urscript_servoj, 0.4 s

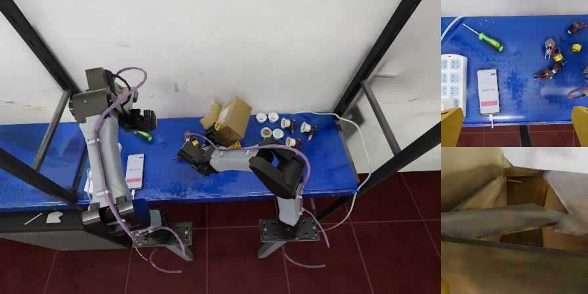R joints 58 107 64 -26 81 -77, 328 -19 154, 86 -48 -14, 47 68 56, 84. L joints 13 78 98 -84 7 12, 276 275 303, 46 -2 -89, -1 -100 2, 92. Camera -169 11 890, 51 0 -86, -3 -100 -2
servoj([1.0104, 1.8677, 1.1233, -0.4547, 1.4207, -1.3356]) # right
rq_move(26) # right
servoj([0.2329, 1.3540, 1.7122, -1.4626, 0.1222, 0.2055]) # left
rq_move(3) # left

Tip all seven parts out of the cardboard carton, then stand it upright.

servoj([1.0874, 1.7457, 1.0509, -0.5494, 1.4249, -0.9019]) # right
rq_move(41) # right
rq_move(1) # left
